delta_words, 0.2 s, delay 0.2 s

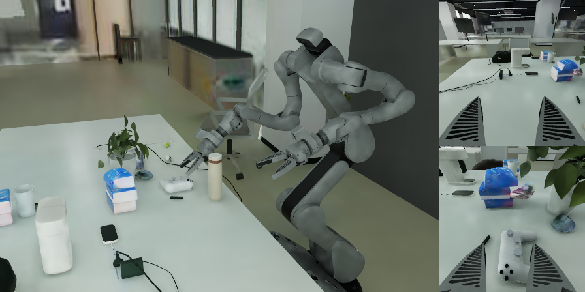R -166 817 1909, -69 66 -29, -37 1 93, 93. L 183 650 1511, -86 39 -32, -34 1 94, 119. Camera 924, 0 34 94, 100 0 0

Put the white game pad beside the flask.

R left 6 down 5 away 2 tipaway 1 close 1
